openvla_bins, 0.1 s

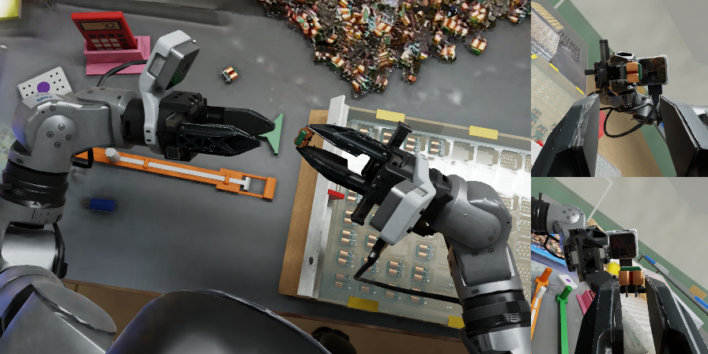R 45 -33 519, -90 -42 -12, 42 -80 -42, 18. L -9 -41 534, 96 12 -26, -29 40 -87, 41. Camera 724, 0 -23 -97

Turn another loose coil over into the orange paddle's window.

126 128 131 124 132 128 16 124 128 130 132 125 130 133
